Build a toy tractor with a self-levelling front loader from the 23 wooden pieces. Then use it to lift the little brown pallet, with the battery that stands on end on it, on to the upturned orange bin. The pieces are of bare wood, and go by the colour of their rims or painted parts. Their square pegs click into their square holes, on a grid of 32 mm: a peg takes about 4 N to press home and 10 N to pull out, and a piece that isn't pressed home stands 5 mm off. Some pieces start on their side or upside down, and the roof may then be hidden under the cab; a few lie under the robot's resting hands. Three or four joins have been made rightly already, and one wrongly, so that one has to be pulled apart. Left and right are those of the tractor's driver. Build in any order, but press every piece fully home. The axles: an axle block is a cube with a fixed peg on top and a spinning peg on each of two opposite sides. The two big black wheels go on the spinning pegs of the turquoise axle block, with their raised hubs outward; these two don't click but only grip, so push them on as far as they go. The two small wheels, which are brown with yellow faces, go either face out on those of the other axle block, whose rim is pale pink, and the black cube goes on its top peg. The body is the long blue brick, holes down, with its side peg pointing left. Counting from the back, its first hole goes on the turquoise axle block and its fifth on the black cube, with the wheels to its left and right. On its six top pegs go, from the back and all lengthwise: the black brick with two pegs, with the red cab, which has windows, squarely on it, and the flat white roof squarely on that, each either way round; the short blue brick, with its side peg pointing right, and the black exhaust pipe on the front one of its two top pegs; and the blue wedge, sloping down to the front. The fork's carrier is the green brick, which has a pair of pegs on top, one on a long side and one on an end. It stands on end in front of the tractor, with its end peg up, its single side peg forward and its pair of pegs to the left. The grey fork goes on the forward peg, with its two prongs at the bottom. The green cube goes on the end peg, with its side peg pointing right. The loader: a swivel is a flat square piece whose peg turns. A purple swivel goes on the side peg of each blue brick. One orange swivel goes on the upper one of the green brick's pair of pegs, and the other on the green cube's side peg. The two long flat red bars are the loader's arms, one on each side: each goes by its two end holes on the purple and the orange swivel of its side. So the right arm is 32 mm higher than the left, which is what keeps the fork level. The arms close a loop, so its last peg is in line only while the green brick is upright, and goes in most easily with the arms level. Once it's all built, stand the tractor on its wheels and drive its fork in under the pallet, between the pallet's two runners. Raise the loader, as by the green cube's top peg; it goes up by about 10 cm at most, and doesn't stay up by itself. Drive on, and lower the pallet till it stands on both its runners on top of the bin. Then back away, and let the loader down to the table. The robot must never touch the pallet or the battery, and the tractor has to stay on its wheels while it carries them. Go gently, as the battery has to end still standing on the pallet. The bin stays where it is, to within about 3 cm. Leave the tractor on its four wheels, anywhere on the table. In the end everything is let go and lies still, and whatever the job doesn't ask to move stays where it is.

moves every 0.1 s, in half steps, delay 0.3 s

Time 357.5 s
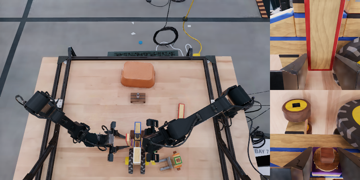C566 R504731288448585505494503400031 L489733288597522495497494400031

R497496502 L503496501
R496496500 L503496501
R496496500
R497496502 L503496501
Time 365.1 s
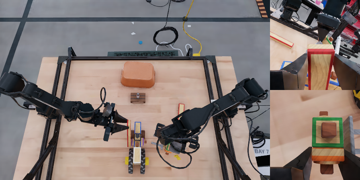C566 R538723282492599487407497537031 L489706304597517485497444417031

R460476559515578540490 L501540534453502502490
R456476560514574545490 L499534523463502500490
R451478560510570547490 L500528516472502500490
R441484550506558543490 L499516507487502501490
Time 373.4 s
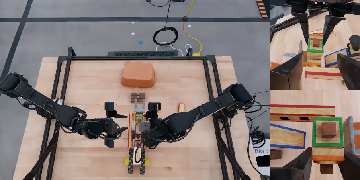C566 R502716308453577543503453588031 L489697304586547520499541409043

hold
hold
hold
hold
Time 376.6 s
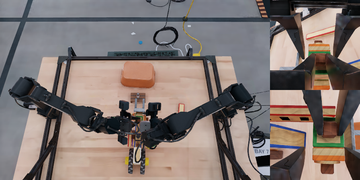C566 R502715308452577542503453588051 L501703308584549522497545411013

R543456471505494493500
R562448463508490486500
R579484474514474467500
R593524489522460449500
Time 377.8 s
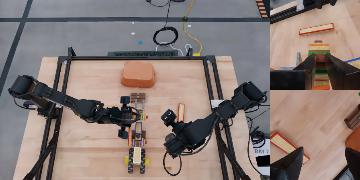C566 R540722304485588545429459557053 L502709314584554510495526403013

R557570523505464451500 L502530515470502501490
R544568525502472462500 L503526514473502501490
R523552524501486481500 L502516508487500501490
R509540520501494493500
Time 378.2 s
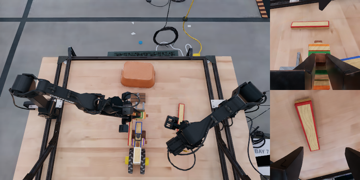C566 R555734309506587549404491528053 L502716319583556498496504400013

R500518509
R501506502
hold
hold
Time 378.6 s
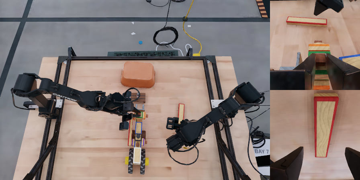C566 R560743314512586550402503518053 L502719320583556493496495400013

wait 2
R501518513
R503536526
R503552533502500499500
R503558533
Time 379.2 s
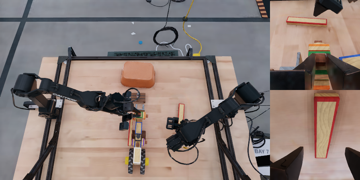C566 R560744314512585551402503518053 L502719320583556494496495400013

R504548528
R502534520
R500518509
R501508502
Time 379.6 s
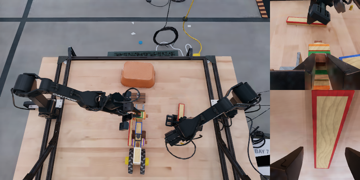C566 R561754320512585551402503518053 L502719320583556494496495400013

hold
hold
hold
R500500500500500500460
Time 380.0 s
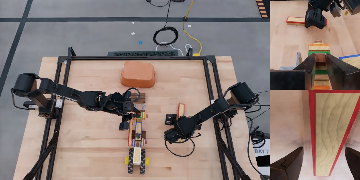C566 R561757322512585551402503518053 L502719320583556494496495400013

R500500500500500500460
R500500500500500500460
R500500500500500500470
R501500502500500500470
R501500502500500500470
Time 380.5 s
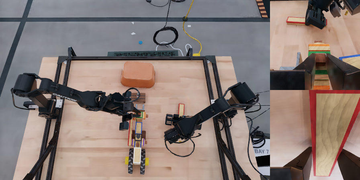C566 R561757322512585551402503518031 L502719320583556494496495400013

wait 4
R500480500
R500460500
R487440489500488521490
R475432480501474543490
R464440470505466562490
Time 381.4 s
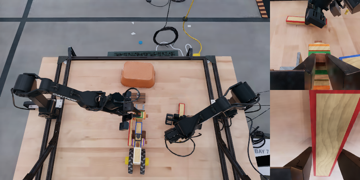C566 R561755322512585551402503518031 L502719320583556494496495400013

R454452464504466569490
R452460460505470573490
R453462462506476575490
R455466461505484578490
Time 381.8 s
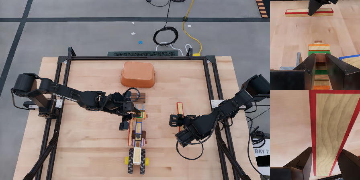C566 R555744318478583552403474500031 L502719320583556494496495400013

R453468462503490579490
R449468462499500579490
R447470463496508578490
R439470461486518572490
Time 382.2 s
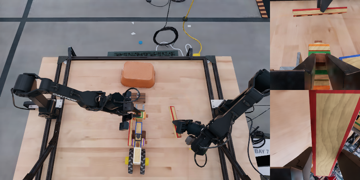C566 R543737311432556547431429485031 L502719320583556494496495400013

R435472463478522567490
R426476471477520552490
R426482482480516537490
R439492493489508518490
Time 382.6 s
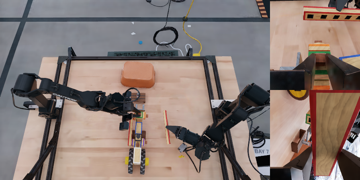C566 R529731303415518550475403492031 L502719320583556494496495400013

R455498498498502505490
R477500499
R492500498
hold
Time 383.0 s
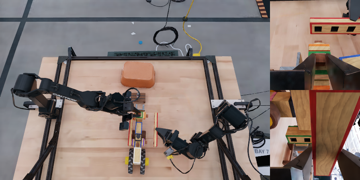C566 R516728300418505557497400504031 L502719320583556494496495400013

hold
hold
hold
R495500503
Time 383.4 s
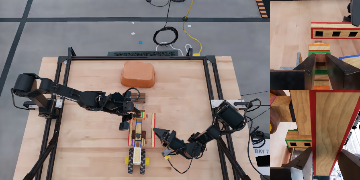C566 R514728300418504557497400503031 L502719320583556494496495400013

R489498504497502502490
R486500503
R488500502
R488500502
R488500502
R491500500
R493502499
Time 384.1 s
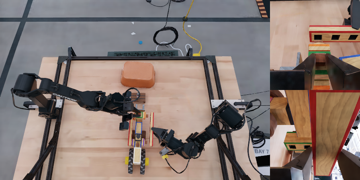C566 R511728301419505558498400505031 L502719320583556494496495400013

R493500499
R493500499
R494500501
R495500498
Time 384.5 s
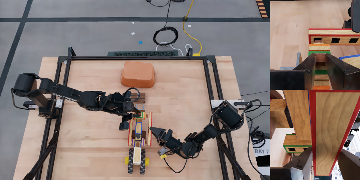C566 R510728301419505558498400505031 L502719320583556494496495400013

R496500500
hold
hold
hold
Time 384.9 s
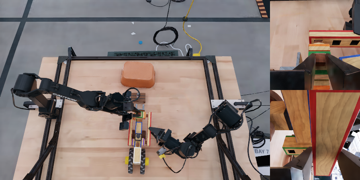C566 R509728301419505558498400505031 L502719320583556494496495400013

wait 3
R496500500 L500498500
R493500499 L502496499
R491498500 L503494501499500498490
R491500500498498501490 L504494502
R491500500 L502496503
R491500500
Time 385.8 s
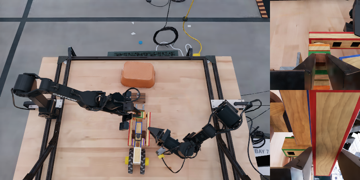C566 R508728301419505558497400505031 L502719320583556494496495400013

R493500499 L503496501499498498490
R495500498 L504494500
R495500498 L503492501500500496490
R495500498 L503492501
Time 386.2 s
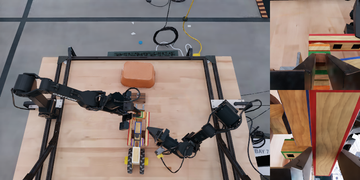C566 R506728301419505558498400506031 L502719320583556493496494400013

R496500500 L504494502
L504494500
L504492500
L504494500
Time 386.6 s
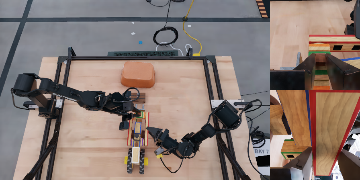C566 R506728301419505558498400506031 L502719320583555494496494400013

L504494500
L503494501
L504494502
L504494500
R500502500500500500530 L500500500500500500490
R504504502500502500530 L495508498499502503490
R501502502500502500526 L496506498
R501500502500502500507 L496506500
R520502486 L497504499
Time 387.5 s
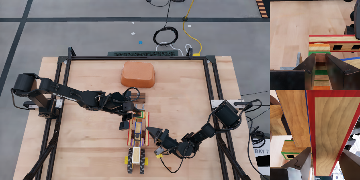C566 R506728301419505558498400506043 L502719320583555494496494400013

R540500473
R572498480499496498500
R592494496500496496500
R581492558495492487500
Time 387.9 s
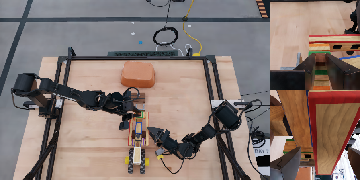C566 R508728299419505558498400505059 L502719320583555493496494400013

R557488608491488480500
R541496638482490471500 L498510501
R535496632475490468500 L498514505500498500490
R528494618473494472500 L496520505
